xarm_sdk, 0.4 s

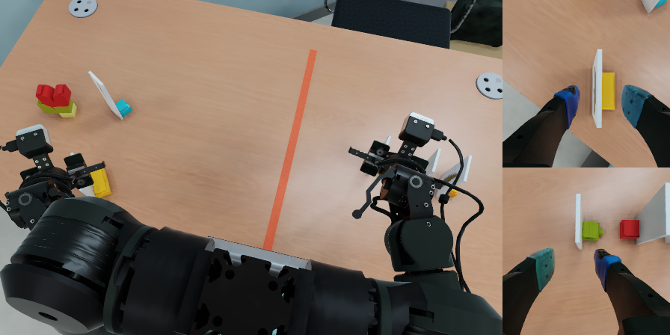R 335 -201 154, 64 -9 -77, -18 -98 -3, 32. L 170 410 149, 53 40 -75, 57 -82 -4, 34. Camera -9 -5 797, 38 9 -92, 23 -97 0
right.set_servo_cartesian([335.4, -201.2, 154.3, -177.6, -39.9, -12.2])
right.set_gripper_position(298)
left.set_servo_cartesian([170.3, 410.0, 148.9, -177.2, -41.6, 33.2])
left.set_gripper_position(310)

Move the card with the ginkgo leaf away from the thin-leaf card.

right.set_servo_cartesian([334.6, -200.6, 153.6, -176.9, -39.7, -12.8])
right.set_gripper_position(310)
left.set_servo_cartesian([163.9, 409.4, 142.4, -176.5, -40.4, 32.8])
left.set_gripper_position(311)
